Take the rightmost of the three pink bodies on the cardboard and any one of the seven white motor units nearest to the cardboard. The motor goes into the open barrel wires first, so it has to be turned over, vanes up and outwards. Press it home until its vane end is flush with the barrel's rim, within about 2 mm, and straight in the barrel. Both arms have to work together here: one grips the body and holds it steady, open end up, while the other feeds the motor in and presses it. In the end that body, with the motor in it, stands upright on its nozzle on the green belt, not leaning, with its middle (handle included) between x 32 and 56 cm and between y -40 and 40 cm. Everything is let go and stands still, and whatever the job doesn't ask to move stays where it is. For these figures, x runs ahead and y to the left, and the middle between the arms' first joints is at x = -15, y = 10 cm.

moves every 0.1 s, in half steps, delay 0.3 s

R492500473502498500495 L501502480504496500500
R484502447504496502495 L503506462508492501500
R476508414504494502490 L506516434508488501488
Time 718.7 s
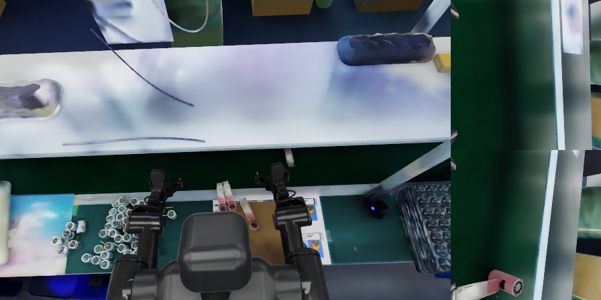C565 R545801370487558580598498518108e561765241 L431805364508560579600499490107e426766236

R471508396506492502493e551458397 L507518422510486501488e492472407
R468510386506492502489e563446396 L510522414510484501483e480464404
R468514384504490502492 L510522412510486503489
R464512383504490504489 L516522413510488499487
R468512386504492502492 L512524413510486499491e497458430
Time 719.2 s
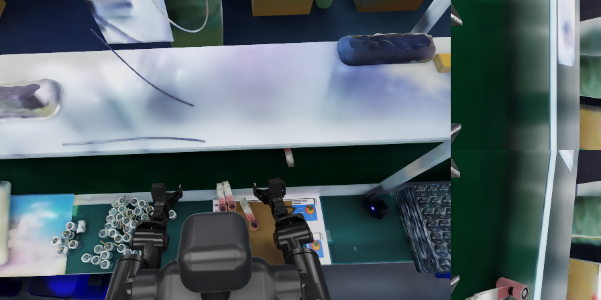C565 R540800351482551584598498522096e567758222 L431806350497551586600502503094e428762220

R468512386504492502489e539428430 L510524412510484501487e484460441
R468512386504490504492e542428441 L516524415510488501490
R469516392502490502490 L515522421510488501488
R473514400502492502493 L511522427508488501492e490476473
R479510426502494502494 L510518447504492500493e469486488
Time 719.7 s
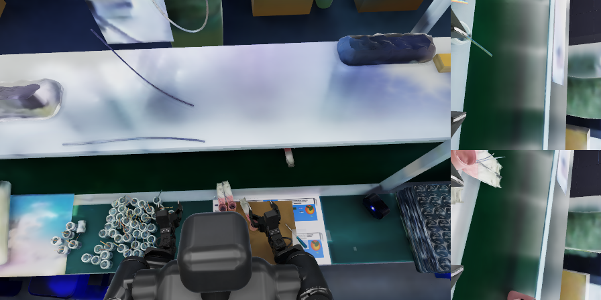C565 R532800326475545586596499529082e574744203 L433808332486540590599501515077e427753204

R488510447 L511512463502496500500
R494504474 L507504482
R497504490e510496503 L505506492e490500501
Re510500505 Le488500503
hold
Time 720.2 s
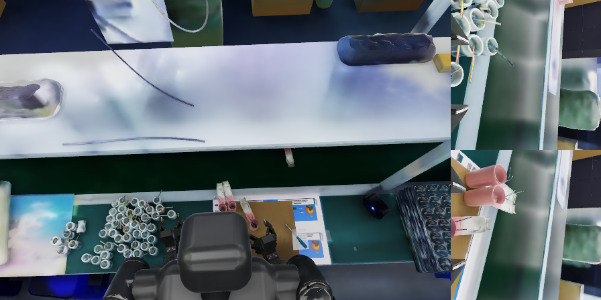C565 R527801308470542586594500533073e577733195 L434811319478534591597500524066e426749198

hold
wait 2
R500520502 L500518500500500500494
R502536506 L498534502500500500494
R503556512500500500490 L500556504500500500489e477526539
R503566516500500500490 L499566508500500500491e473532550
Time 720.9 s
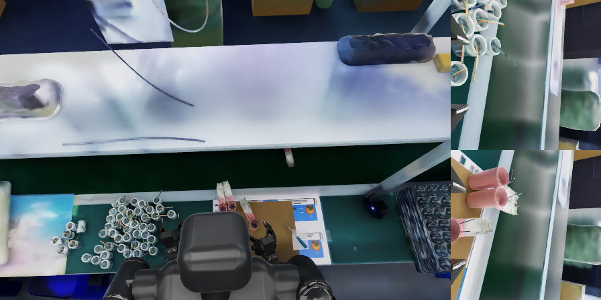C565 R527803307470542585594500534073e577734196 L434813318477534591597500524064e424750200

R503566516500500500489 L499556518500504502491
R503558514500500500494 L496540526500502500494
R501544510500500500494e502528530 L494526528500500500495
R497532508e506522526 L496516528e477516539
R498520506 L497510522e470512534
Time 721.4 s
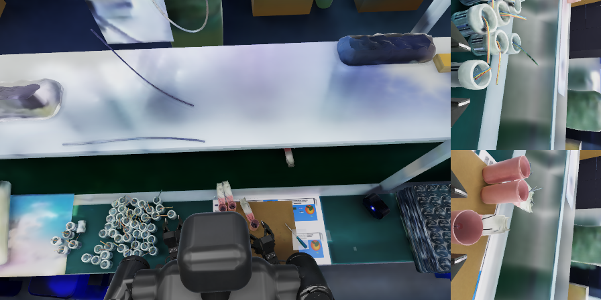C565 R527819310469543585594500534060e575742201 L433826321478534591597500523050e421755209

R498514504 L501504518
R500506502500500500490 L501502508500500500490
R500502502500500500490 L500502502500500500490
R500500502500500500460 L500502500500500500460e481500511
R500500500500500500460e511502509 L500500500500500500460e477500511
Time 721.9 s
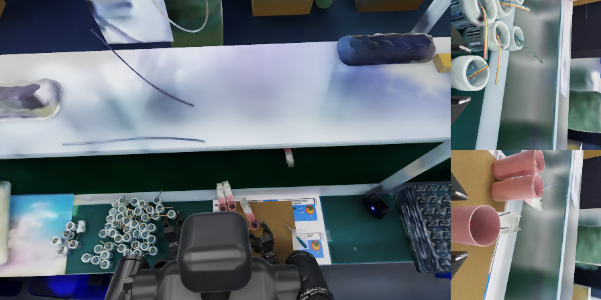C565 R527824311469543585594500534055e575746205 L433829326477534591597500524047e419758215

R500500500500500500461e511500509 L502498502500502500470
R500500500500500500461 L502500500500502500470
R500500500500502500461 L500500500500500500470
hold
hold
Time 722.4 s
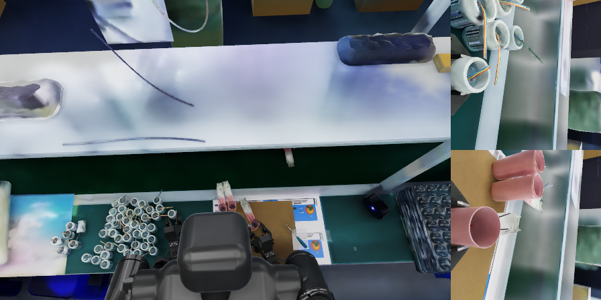C565 R527824311469543585594500534039e576746206 L433829326478534591597500524031e417758216

hold
hold
hold
hold
R500474500 L514480499
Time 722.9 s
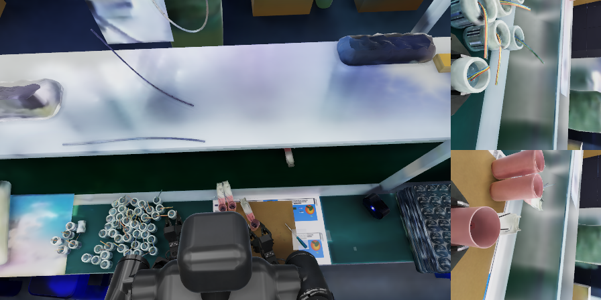C565 R527824311470543585594500533039e576745205 L433829326478534591597500524031e416758216

R500448500 L530460496
R500416502 L544434495499514516490
R500400502 L544420495496526532490
R489396513502496502490 L532410500495542552490
R478400525502494502490 L524408504491556570490
R459420547502476500490 L526406508501558576490
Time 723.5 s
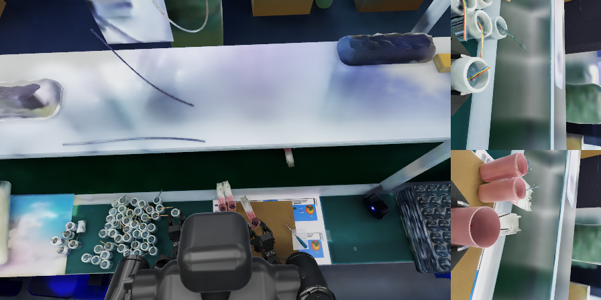C565 R527812311470543585594500533039e580741203 L439819326480533592598509518031e411755214

R442440564504458500490 L537404511509558575490
R438454582506454500490 L545414511513556575490
R436464586506458500490 L549414515521556574490
R432466588506460500490 L555422514525554574490
R432470586504460500490 L557424516529552574490
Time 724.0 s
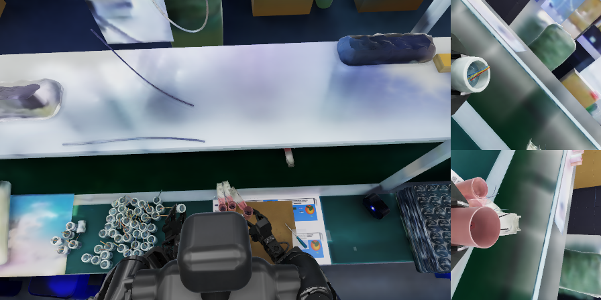C565 R515794322448544573582502557039e588742213 L447794328509528596561575473031e386743223

R438470582506462500490 L563430516537550571490
R445472574506466500490 L563434520546548567490
R460480555504476500490 L563446520552542566490
R471484542502484500490 L563448524560540564490
R483492521500492500490 L564456526564536560490
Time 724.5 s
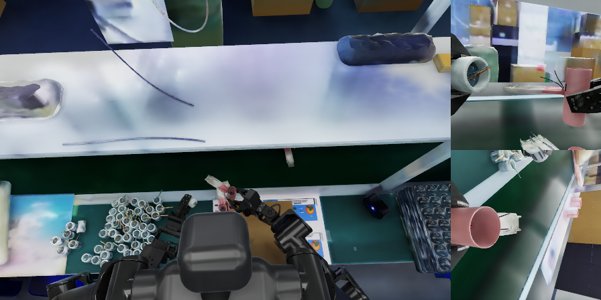C565 R500789339427543553559501581039e590754238 L461776331537515591493599486031e376737239

R493492510 L562456532570532555490
R498496502 L564462532575528549490
L562464532581526546490
L558474534588518534490
L556480538593512524490
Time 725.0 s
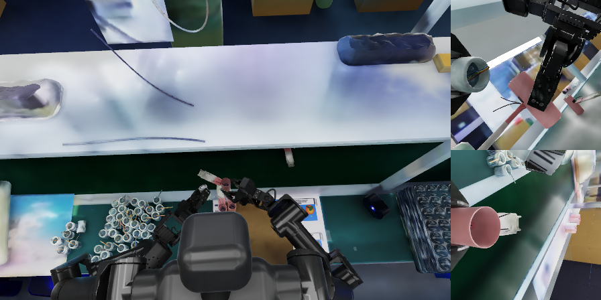C565 R495787346422543546551500586039e588757251 L481762337568491573446562558031e379741252

L554498536563506516490
L545502539536500508490
L536502528516500501490
L527502522
L511500511
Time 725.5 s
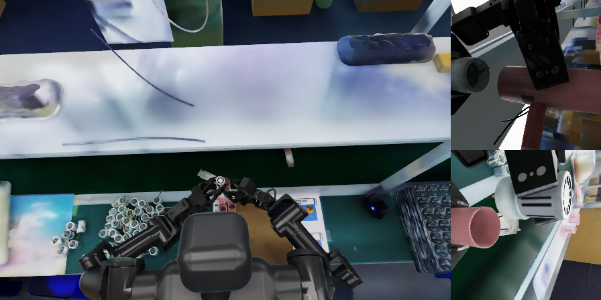C565 R495787346422543546551500586039e588757251 L495759343580468551447504585031e392752261

L504498502
hold
hold
hold
L498506502
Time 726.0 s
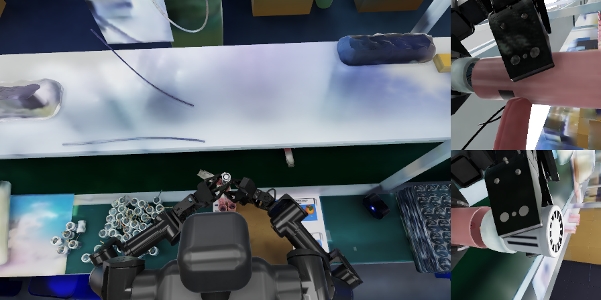C565 R495787346422543546551500586039e588757251 L499760347580466550447500585031e398756264

L494514502
L494516502
L496516502
L498514502
L498514502
L500514502
L500514500
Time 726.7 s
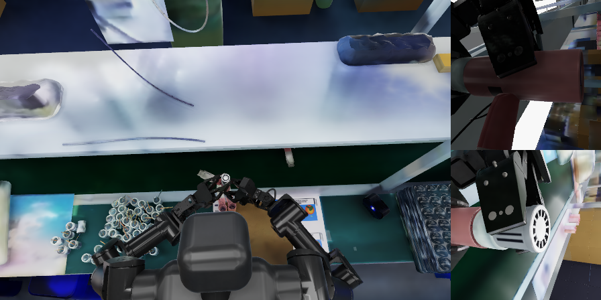C565 R495787346422543546551500586039e588757251 L499763347580466549448500585031e400757264

L500516500
L500516500
L500508500
hold
hold
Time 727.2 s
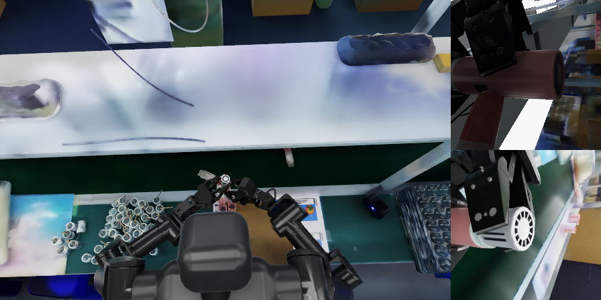C565 R495787346422543546551500586039e588757251 L498766347580466549447500585031e402758264

hold
L500500500500500500516
L500500500500500500516
L500500500500500500513
L500500500500500500505
hold
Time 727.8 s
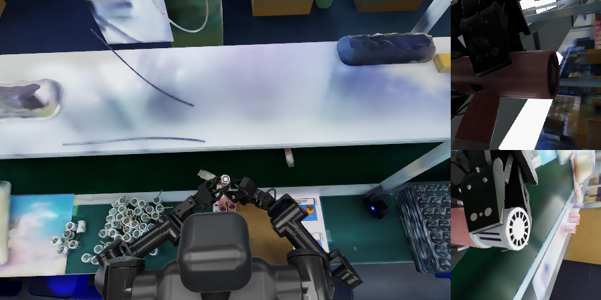C565 R495787346422543546551500586039e588757251 L498767347580466549447500585037e402758264

hold
hold
L494488498498500506500
L490476493495500510500
L488472493489500521500
L492476493482500531500
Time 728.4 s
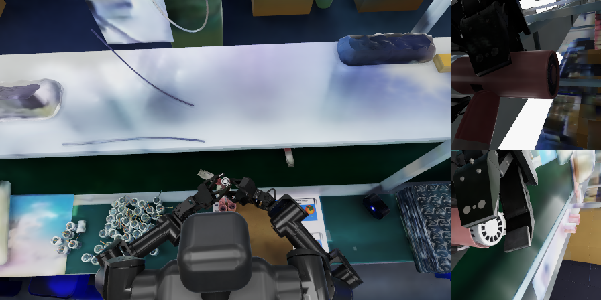C565 R495787346422543546551500586039e588757251 L498767347580467550447500585046e401757264

L494478494480502535460
L498484496480502537460
L500492498484500531467
L500500500488500523486
L500516500493502512500
